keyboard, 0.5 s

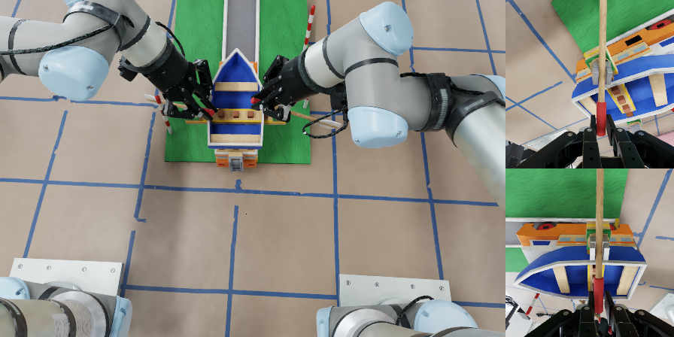R 20 660 427, -57 81 13, -1 15 -99, 17. L -81 664 405, 49 86 -15, 48 -12 87, 18. Camera 900, 1 92 39, 100 -1 0

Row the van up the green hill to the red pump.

L> d1 r1 w5 q2 l1
